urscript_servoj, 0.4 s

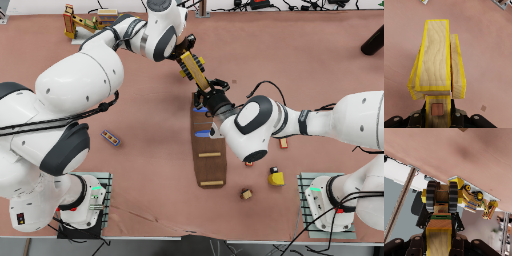R joints 56 0 9 -133 -110 141 -64, 368 11 315, 84 39 -37, -50 83 -25, 32. L joints -77 24 42 -104 -20 135 -58, 542 86 240, 22 -13 -97, 48 -85 22, 32. Camera -49 27 1057, 31 3 -95, 0 -100 -3
servoj([0.9704, -0.0053, 0.1515, -2.3241, -1.9216, 2.4541, -1.1246]) # right
rq_move(163) # right
servoj([-1.3416, 0.4218, 0.7353, -1.8209, -0.3479, 2.3639, -1.0098]) # left
rq_move(162) # left

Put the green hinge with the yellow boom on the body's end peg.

servoj([0.9734, 0.0128, 0.1535, -2.3200, -1.9889, 2.3998, -1.0646]) # right
rq_move(254) # right
servoj([-1.4032, 0.3802, 0.7767, -1.8707, -0.2766, 2.4275, -1.0550]) # left
rq_move(255) # left
